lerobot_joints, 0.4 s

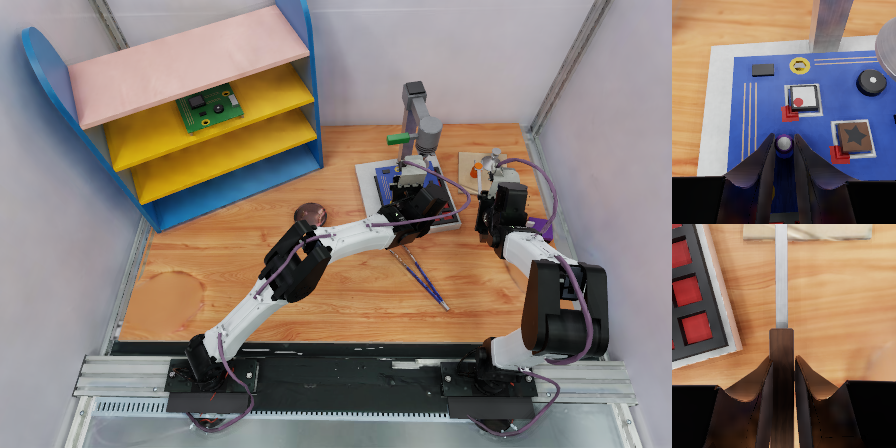R joints -6 84 40 6 0 0, 378 -342 80, 78 -8 -62, -10 -100 0, 16. L joints -57 145 120 -6 -60 -28, 456 -132 98, 95 12 -27, 12 -99 -1, 14. Camera -180 -12 966, 52 4 -85, 2 -100 -4
{"right_j1.pos": -6.0, "right_j2.pos": 83.7, "right_j3.pos": 39.8, "right_j4.pos": 6.2, "right_j5.pos": 0.1, "right_j6.pos": 0.1, "right_grip.pos": 18, "left_j1.pos": -56.8, "left_j2.pos": 145.4, "left_j3.pos": 119.6, "left_j4.pos": -5.5, "left_j5.pos": -59.7, "left_j6.pos": -27.7, "left_grip.pos": 15}

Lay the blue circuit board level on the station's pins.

{"right_j1.pos": -6.0, "right_j2.pos": 83.7, "right_j3.pos": 39.8, "right_j4.pos": 6.2, "right_j5.pos": 0.1, "right_j6.pos": 0.1, "right_grip.pos": 0, "left_j1.pos": -56.8, "left_j2.pos": 146.8, "left_j3.pos": 120.7, "left_j4.pos": -6.9, "left_j5.pos": -59.7, "left_j6.pos": -27.7, "left_grip.pos": 0}
